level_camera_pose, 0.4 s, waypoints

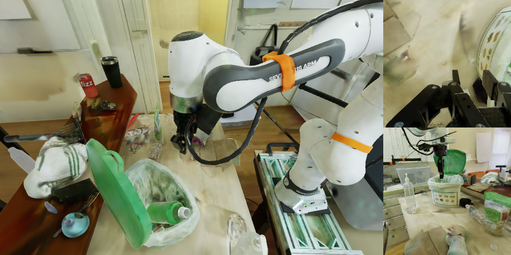R -19 456 389, -2 100 -5, -48 -5 -88, 37. Camera 727, 0 68 73, 100 0 0
R495614347498600495452495412037

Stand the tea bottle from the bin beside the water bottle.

R494612304495599491451490413038
